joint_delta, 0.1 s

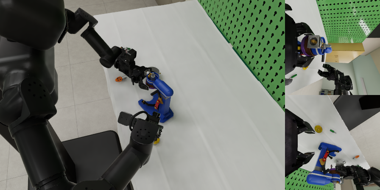R joints -37 -64 64 -110 27 -13 39, 419 -151 146, 31 52 -80, 47 64 60, 66. L joints -38 47 -89 -81 55 -39 -9, 473 66 165, 56 -83 0, -83 -56 1, 72. Camera 242 -662 1050, 14 60 -79, 97 -23 0

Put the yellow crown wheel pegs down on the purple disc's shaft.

R505515499517440544540499 L500500500500500500500488
